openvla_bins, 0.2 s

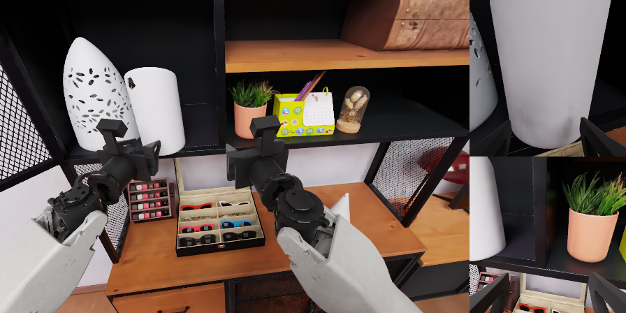R 21 -23 494, -33 -54 77, 94 -19 27, 69. L -211 -29 548, 19 -57 80, 98 12 -15, 60. Base. Camera 813, 1 -82 -58

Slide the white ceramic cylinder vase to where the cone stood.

128 128 128 128 128 128 199 130 119 138 129 128 127 171 128 128 128
